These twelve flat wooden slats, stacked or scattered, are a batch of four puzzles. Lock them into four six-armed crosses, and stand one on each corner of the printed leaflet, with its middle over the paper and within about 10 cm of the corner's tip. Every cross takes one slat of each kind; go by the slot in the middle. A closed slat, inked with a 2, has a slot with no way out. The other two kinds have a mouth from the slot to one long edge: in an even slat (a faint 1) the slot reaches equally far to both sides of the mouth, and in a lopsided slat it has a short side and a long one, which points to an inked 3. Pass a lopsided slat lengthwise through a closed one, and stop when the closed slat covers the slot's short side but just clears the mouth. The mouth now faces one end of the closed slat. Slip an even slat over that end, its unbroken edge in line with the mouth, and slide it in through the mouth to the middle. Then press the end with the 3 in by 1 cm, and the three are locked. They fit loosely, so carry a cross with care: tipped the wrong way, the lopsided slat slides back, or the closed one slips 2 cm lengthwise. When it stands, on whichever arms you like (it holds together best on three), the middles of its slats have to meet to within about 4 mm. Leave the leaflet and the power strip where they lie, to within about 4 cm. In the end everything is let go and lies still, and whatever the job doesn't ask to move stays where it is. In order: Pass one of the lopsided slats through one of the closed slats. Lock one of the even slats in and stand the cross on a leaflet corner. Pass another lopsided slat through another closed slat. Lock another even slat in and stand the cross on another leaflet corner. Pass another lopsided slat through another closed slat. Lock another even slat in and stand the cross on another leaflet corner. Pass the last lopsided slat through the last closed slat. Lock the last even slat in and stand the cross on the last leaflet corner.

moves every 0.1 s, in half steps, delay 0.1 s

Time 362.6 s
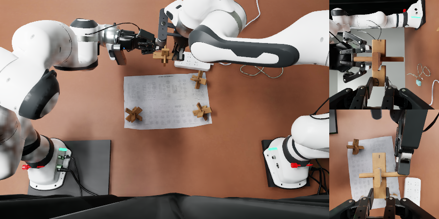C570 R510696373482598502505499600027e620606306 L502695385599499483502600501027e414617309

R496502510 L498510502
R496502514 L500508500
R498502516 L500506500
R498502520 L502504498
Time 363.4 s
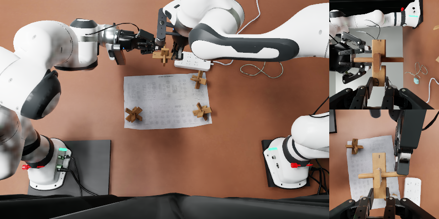C570 R510698375482598501505500600027e621607311 L501697386599500485500600501027e415618309

R500494510 L504496494
R500494510 L504496494
R500494510 L504496494
R500494510 L504496494
R500494510 L504496494
R500494510 L504496494
R498496508 L502496496
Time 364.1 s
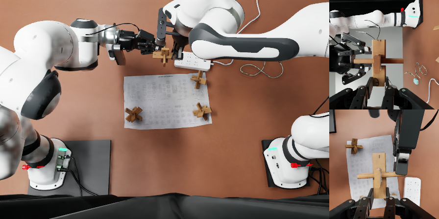C570 R510698375483598501505500600027e621607312 L501697386599501484500600501027e415618309

R498496506 L502496496
R498498504 L502496498
hold
hold
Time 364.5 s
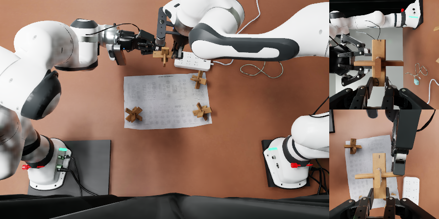C570 R510697376483598502505499600027e621607312 L501697385599500484500600501027e415618309

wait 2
L500498498500500500519
L500498498500500500519
L500498498500500500519
R500504498 L500496502500498500513
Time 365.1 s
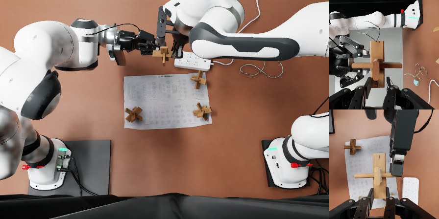C570 R509696376482598502506499600027e621607312 L502697385599501483500600501036e415618308

R504510494 L498494506500498498505
R504514492 L496494510
R506514492 L496494510
R504512492 L496494510
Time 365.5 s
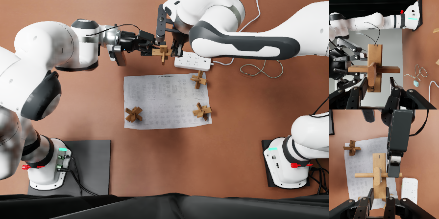C570 R509696377482598503506498600027e621607312 L502697384598501482499600501045e415618308

R504510494 L496494510
R500506496 L496494508
R498502496 L498496506
L500496504
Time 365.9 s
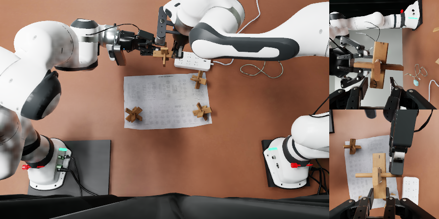C570 R510697376483598502506499600027e621607312 L502697385599501483499600501045e415618308

L502496502
L502496500
hold
hold
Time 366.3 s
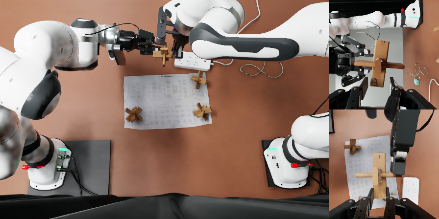C570 R510697376482598502506499600027e621607312 L501697385599500484500600501045e415618309

L486498500
L472498503
L450498505
L434498506
L414500504
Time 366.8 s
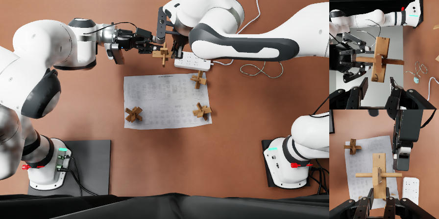C570 R510697376482598502506499600027e621607312 L498697387599500485500600501045e414618309

L402500502
L412498498
R492510502502496498490 L412498500
R482520504506492496490 L412498500
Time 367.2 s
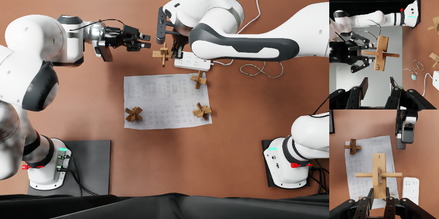C570 R510697376482598502505499600027e621607312 L486697391599500486500600500045e412617312

R474526507506488494490 L408498502
R460536507508484492490 L404500508
R452542513508480492490 L402502512
R454540515506482492490 L418506510504504502500
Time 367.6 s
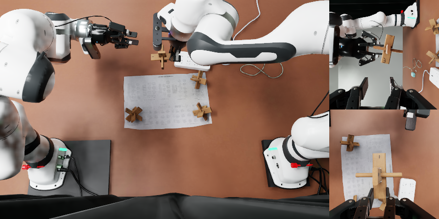C570 R507701376486599508497492600027e621609317 L473696394599499486501600500045e409617315

R450546517510478488490 L428510510504506504500
R448550521514474484490 L436512510504506504500
R446554521520470482490 L456514503504508504500
R444556519522466479490 L474516499504508506500
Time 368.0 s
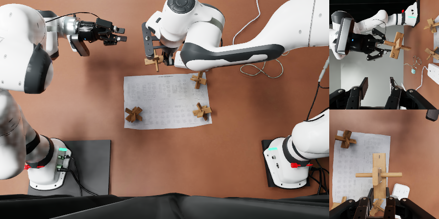C570 R500707377490598515482484597027e617614327 L462695397599497488503600500045e407617319

R448556521524466481490 L490516494504510506500
R451554523526466481490 L498514490504510506500
R455552525528466483490 L500512490504510506500
R457550527530464483490 L498512490502508506500
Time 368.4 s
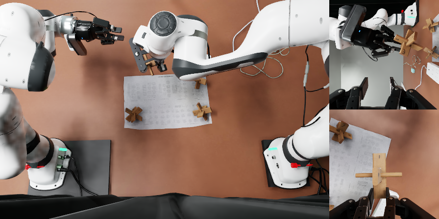C570 R492714378493596526463473589027e610619333 L460695397599498487502600500045e408618320

R457550527532462483490 L496510492502506504500
R457550527532462485490 L496508496
R455552527532462489490 L496504498
R451554527532460491490
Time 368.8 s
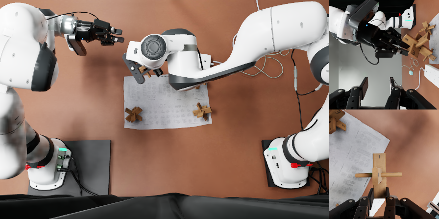C570 R486721380493591540445463575027e604623335 L460697396599500484500600501045e409619321

R451558527532460495490
R453562525532460495490
R453566523534460497490
R454570521534462499490
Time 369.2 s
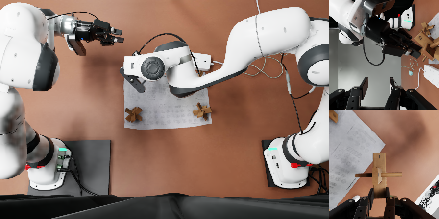C570 R478728382485583553431453554027e599628336 L460697396599500484500600501045e410619321

R454578517534462503490
R452586515532464505490
R460596515526472505490
R468598513518480504490
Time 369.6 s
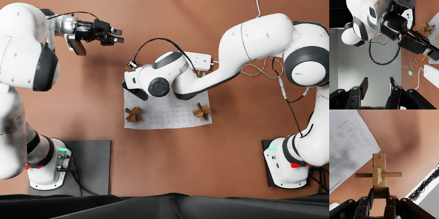C570 R472738384471573562422445529027e594633338 L460697396599500484500600501045e410619321

R474586513512488504490
R478574513506494504490
R480562512
R484552512
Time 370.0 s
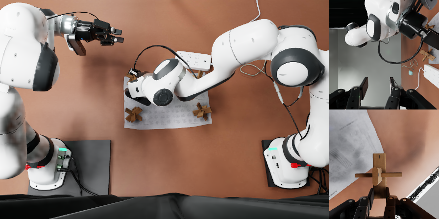C570 R470750384466569564420443520027e589639340 L459697396599500484500600501045e410619321

R486540510
R488536510
R490532510
R492530510
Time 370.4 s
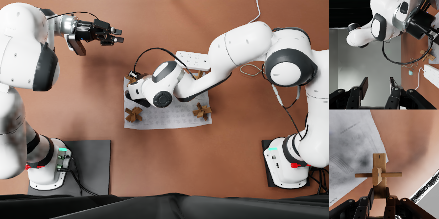C570 R469755384466569563420443520027e588643342 L459697396599500484500600501045e410619321

R492530510
R492530510
R492526510
R492524510
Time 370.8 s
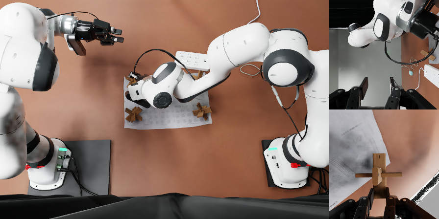C570 R469758384466570563420443520027e587644342 L460697396599500484500600501045e410619321

R492522510
R494522510
R494520510
R494518510
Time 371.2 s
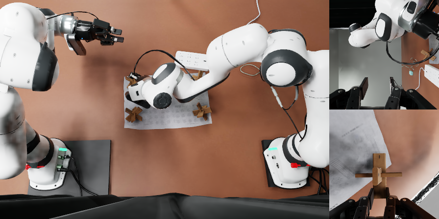C570 R468759384466570563420443520027e586645343 L460696396599500484500600501045e410619321

R494516510
R494514510
R494512510
R494512508
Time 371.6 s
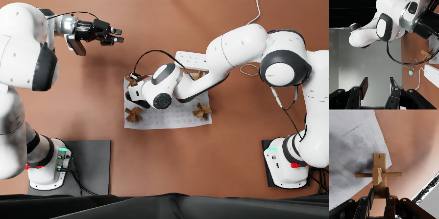C570 R468760385466569564421442520027e586646343 L459697396599500484500600501045e410619321

R496508504
R498504502e492502492
hold
hold
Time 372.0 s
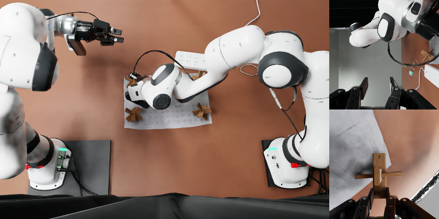C570 R467761386465568565421441520027e585647342 L460697396599500484500600501045e410619321

R504502496
R504502496
R504502496
R504502496
